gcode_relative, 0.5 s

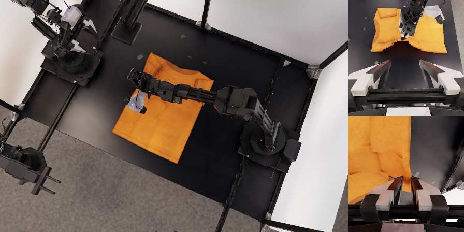R 7 116 122, 27 39 -88, 2 91 41, 12. L -3 282 330, 0 -70 -71, -100 0 1, 55. Camera -354 -192 1281, 23 10 -97, 40 -91 0

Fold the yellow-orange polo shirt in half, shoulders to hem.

T1 G91 G1 X-0.5 Y-92.8 Z56.6 A8.5 B-0.2 C-0.2 S0.0
T2 G91 G1 X0.0 Y0.0 Z0.0 A0.0 B0.0 C0.0 S55.1
